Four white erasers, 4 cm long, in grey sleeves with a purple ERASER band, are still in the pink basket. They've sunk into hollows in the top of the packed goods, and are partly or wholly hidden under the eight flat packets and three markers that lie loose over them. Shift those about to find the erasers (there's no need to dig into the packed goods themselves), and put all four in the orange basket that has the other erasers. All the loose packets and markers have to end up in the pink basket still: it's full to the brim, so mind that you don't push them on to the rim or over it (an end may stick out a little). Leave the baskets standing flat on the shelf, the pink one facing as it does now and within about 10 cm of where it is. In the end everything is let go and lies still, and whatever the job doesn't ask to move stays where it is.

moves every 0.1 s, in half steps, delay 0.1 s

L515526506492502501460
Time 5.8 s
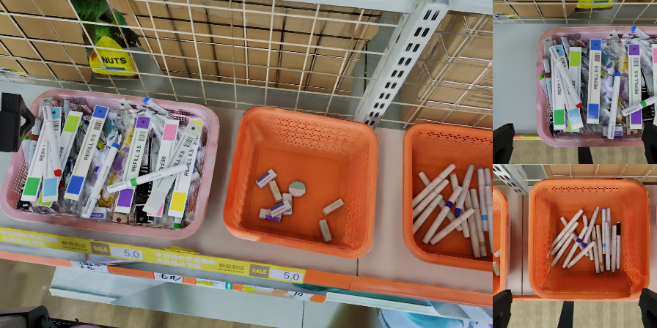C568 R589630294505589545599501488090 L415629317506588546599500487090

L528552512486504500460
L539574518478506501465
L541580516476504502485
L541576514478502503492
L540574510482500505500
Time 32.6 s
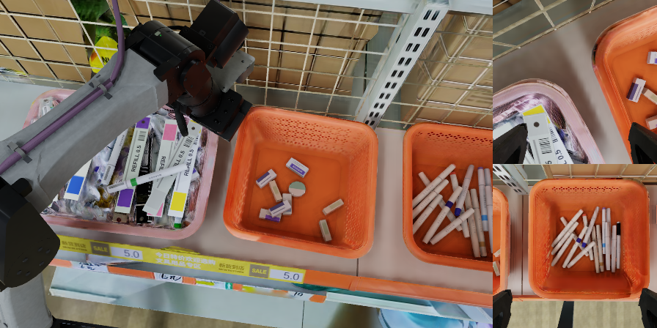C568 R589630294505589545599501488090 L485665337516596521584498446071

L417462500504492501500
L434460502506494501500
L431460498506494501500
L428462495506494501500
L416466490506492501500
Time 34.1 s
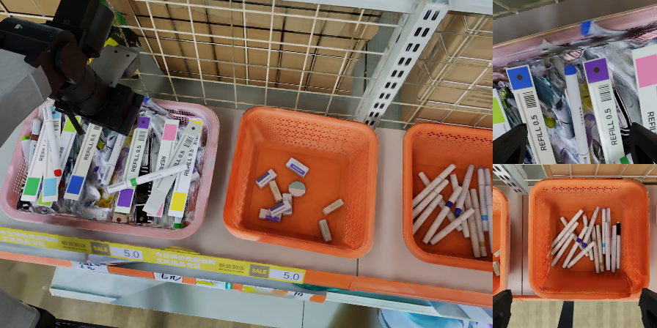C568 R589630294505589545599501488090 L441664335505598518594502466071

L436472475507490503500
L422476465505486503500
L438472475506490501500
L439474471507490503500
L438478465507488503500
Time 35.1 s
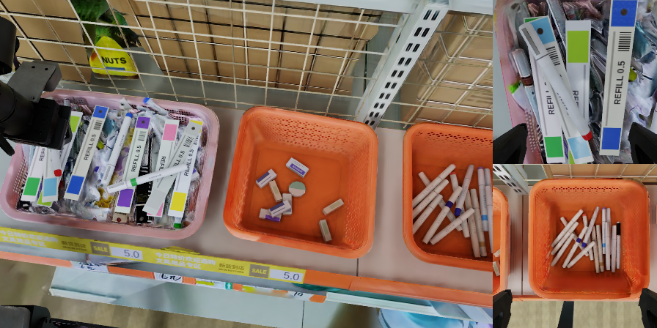C568 R589630294505589545599501488090 L415663327499599517599503484071

L470528478486494502500
L477524481488496502500
L490518485494500499500
L497514490
L499512494502502498500
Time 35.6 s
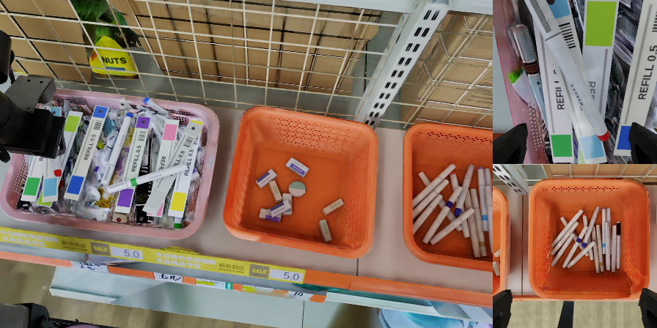C568 R589630294505589545599501488090 L411669323499600508599502487071

L502510500
L502508502503502495500
L504508501503502495500
L504506501503502495500
L504502501
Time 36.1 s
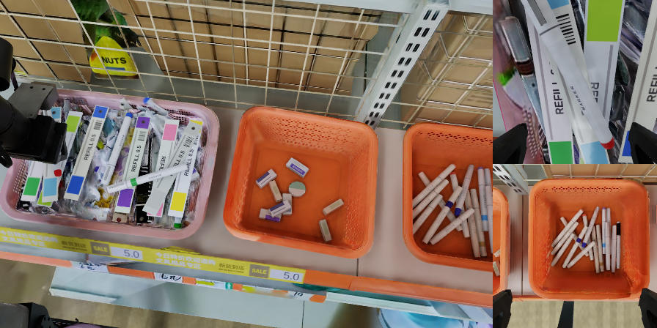C568 R589630294505589545599501488090 L411673323500600507599501486071

L504496501
L502494502
L502494500
L502494498
L502494498
L502494498
L502492498
L502492498
L502492498
L502492498
L502492498
L502492500
L502506498498500498500
L500516498494500499500
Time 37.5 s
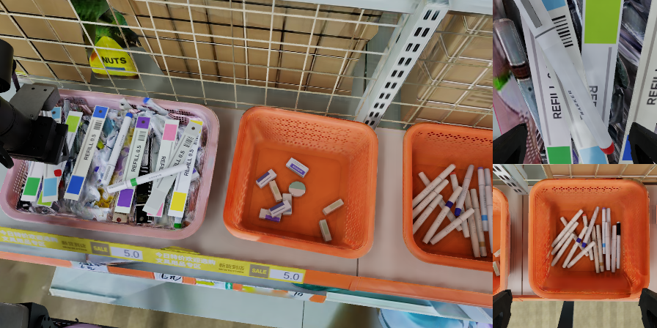C568 R589630294505589545599501488090 L411674323501600507599500486071

L499520496492500499500
L499524496492500499500
L499522496492500499500
L500520498492500499500
L500522498492500499500
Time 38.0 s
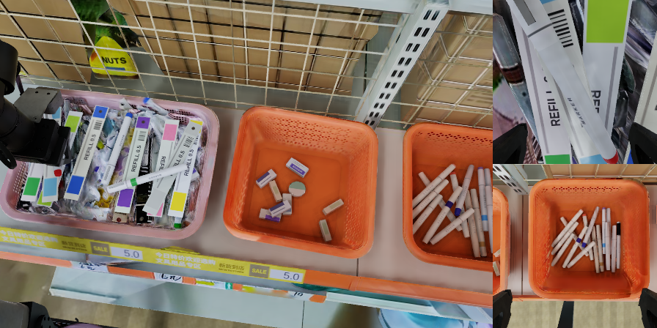C568 R589630294505589545599501488090 L411677323502600503599499486071

L498518498494500499500
L498506500
L500498500
hold
hold
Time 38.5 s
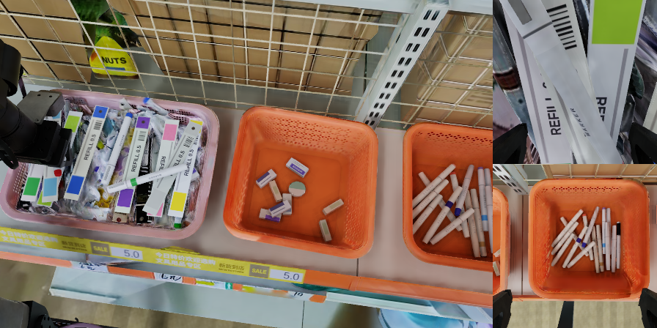C568 R589630294505589545599501488090 L411679322502600500599498486071

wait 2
L502500500
hold
L500500502500500500495
L500500502500500500495
L500498502500500500494
L500498502500500500494
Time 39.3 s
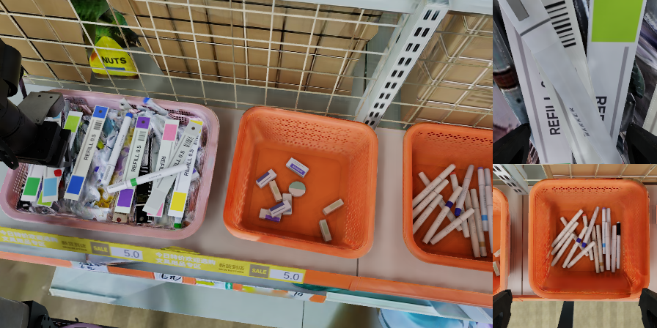C568 R589630294505589545599501488090 L411679322503600500599497486066

L500498502500500500494
L500498502500500500494
L500498502500500500494
L500498502502500500494
L500498502502500500494
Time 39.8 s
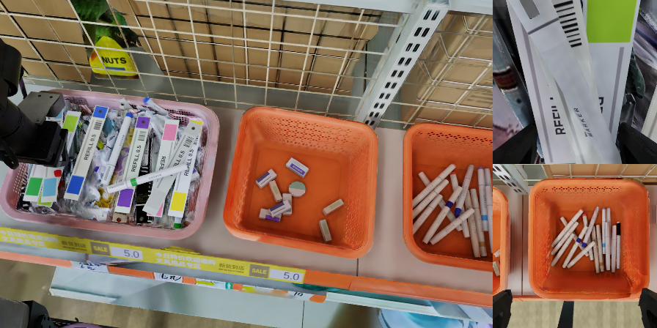C568 R589630294505589545599501488090 L411679322503600500599497486055

L500498502502500500494
L500498502502500502494
L500498502502500502495
L500500502502500500495
L514498502502498500507
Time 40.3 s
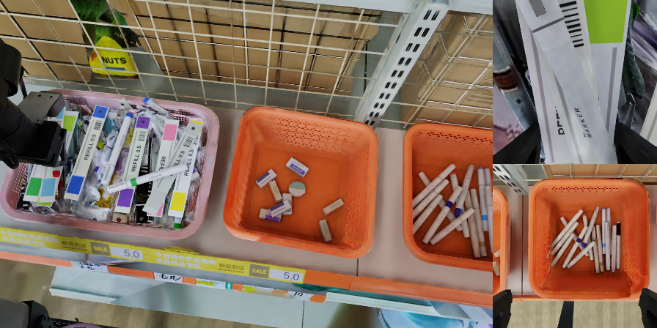C568 R589630294505589545599501488090 L411679322503600500599497486051

L531498503
L543496504502496498500
L551496502501494496500
L549496501501492496500
L546496499502490498500
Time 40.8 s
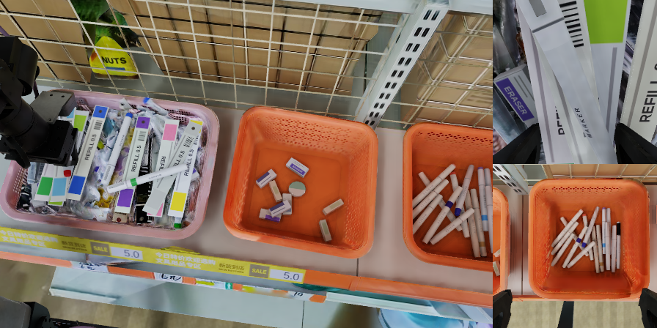C568 R589630294505589545599501488090 L416679323503600499599497486051

L548494499502490498500
L548494497502490498500
L532490499504492497500
L518486499506492497500
L508486501506494497514
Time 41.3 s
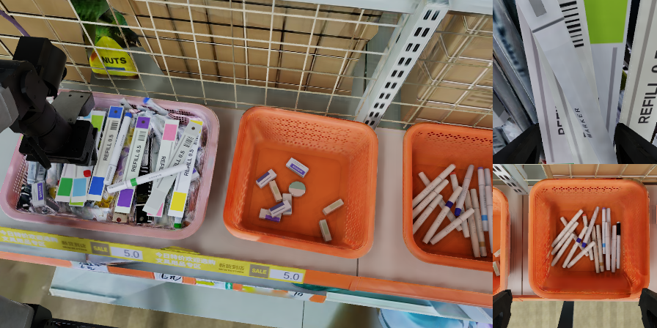C568 R589630294505589545599501488090 L424679322504600499599496489051

L504488501506496499507
L504488501506496499500
L502488502506496499500
L502488502506498499500
L502488502
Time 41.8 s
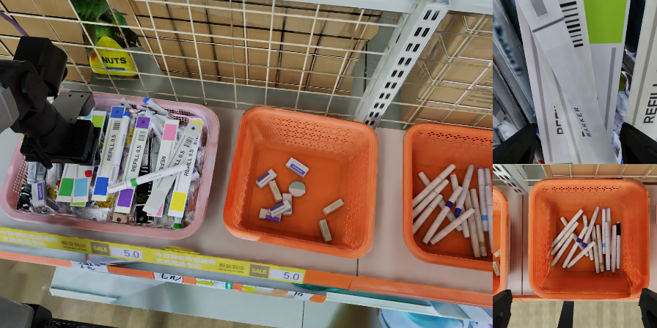C568 R589630294505589545599501488090 L425679322504600499599496490059

L502488502
L503452504520498499500
L503416506534498497500
L489396496542492498495
L475396483540486500495
L452438465523474505494
L432480450507464507494
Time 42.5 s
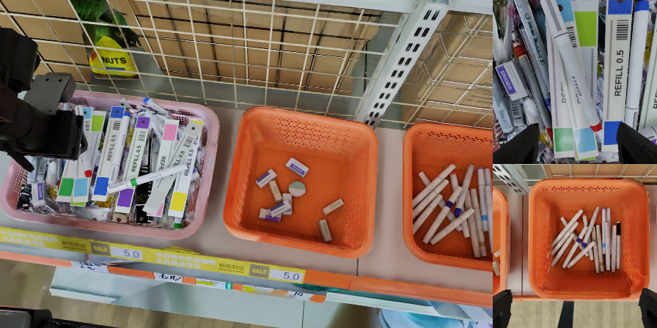C568 R589630294505589545599501488090 L424662322506597522600496492053

L441508456497468507494
L440518452493466509494
L443514454495466509494
L447510459497470509494
L459520468491474507494
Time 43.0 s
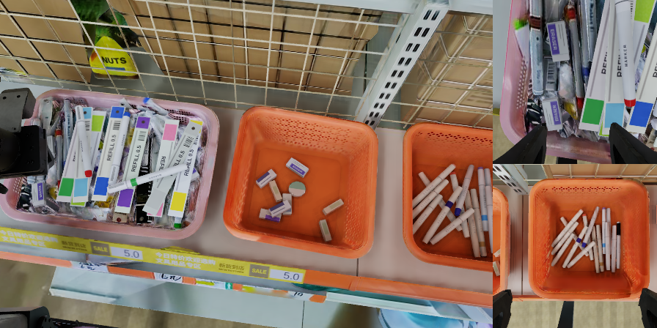C568 R589630294505589545599501488090 L413662313499598521599498512042

L470532478485482506494
L473544480481484505494
L475544482481486505494
L483540484488490504494
L490532489494494501500
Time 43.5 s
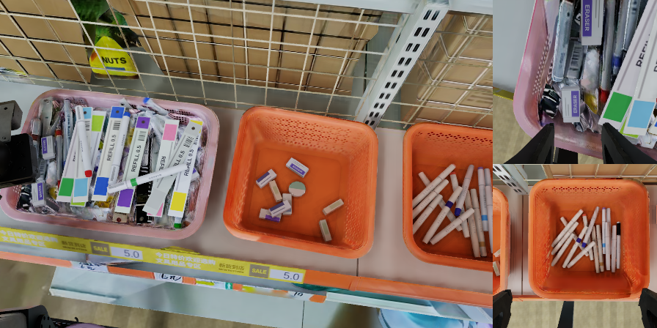C568 R589630294505589545599501488090 L409667310497599513598501522032

L493530493
L494526499500498500500
L496526501
L496528501500500498500
L496524503
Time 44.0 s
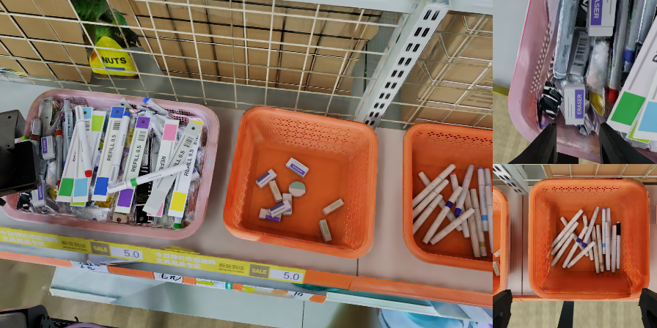C568 R589630294505589545599501488090 L408671308497599510597501523029

L496518503
L496514503
L498512500
L496512501
L496512499
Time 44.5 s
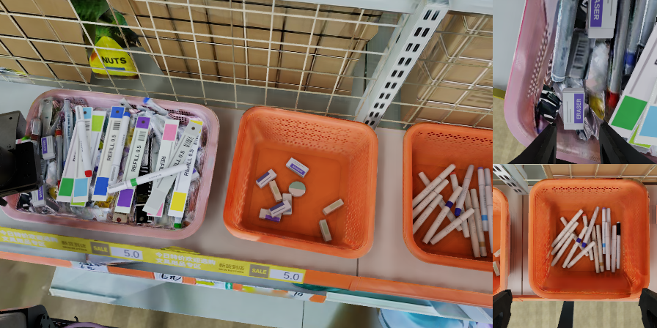C568 R589630294505589545599501488090 L408672309498599510597500523029

L496512499
L496512499
L496512499
L496512499
L498510498
L498506500
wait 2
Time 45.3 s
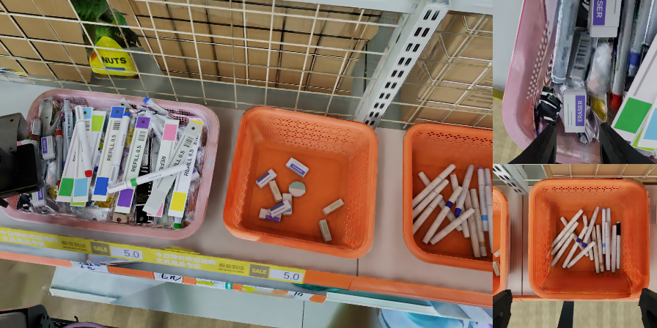C568 R589630294505589545599501488090 L408673308498599510597500523029

hold
hold
L499514496494500499500
L499524494490500498500
L499532494486500498500
L499530494486500498500
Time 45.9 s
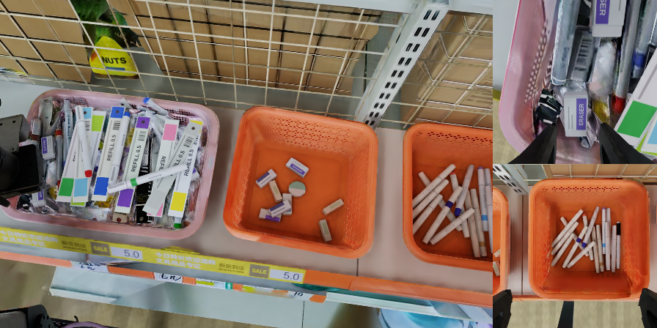C568 R589630294505589545599501488090 L408676308498600507597500523029

L501522496488500498500
L501518496490500500500
L501516496492500499500
L501516496492500499500
L501516496490500500500
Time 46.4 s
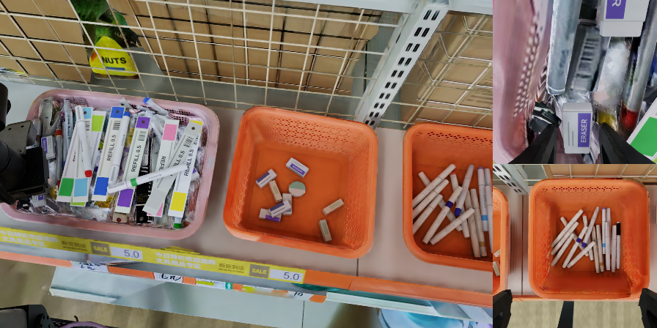C568 R589630294505589545599501488090 L408680308499600499597501523029

L501510496494500499500
L502500498
L502496498
L500494498
L500496498
L500496498
L500494498
L500494498
L500494498
L500494498
L500496498
L500496498
L500496498
L500496498
L500496498
L500496498500500500495
L500496500500500500495
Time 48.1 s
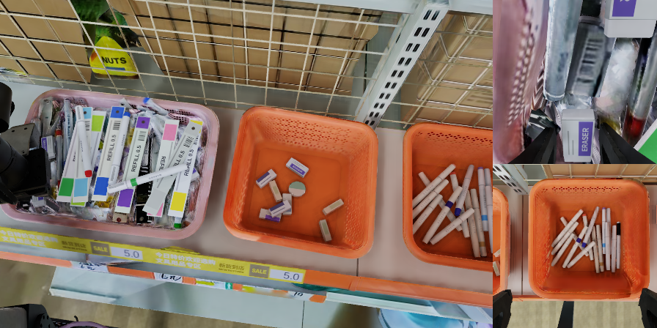C568 R589630294505589545599501488090 L408682307500600496597501523028

L500496500502500500490
L500496502502500500490
L500496502502500500490
L500496502502500500490
L500496502502500502495
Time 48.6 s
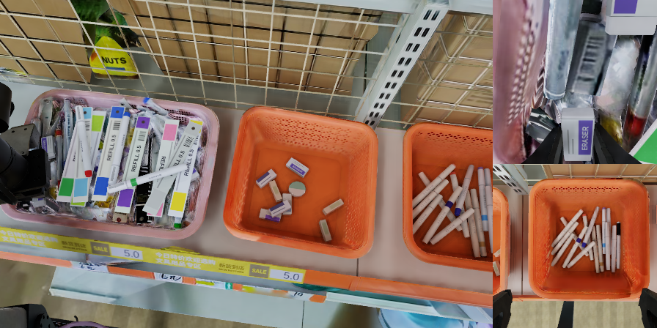C568 R589630294505589545599501488090 L408682307500600496597501523019

L500496502502500502495
L501462506519500503495
L500428512535500505505
L507398517550502507500
L515390522554506506500
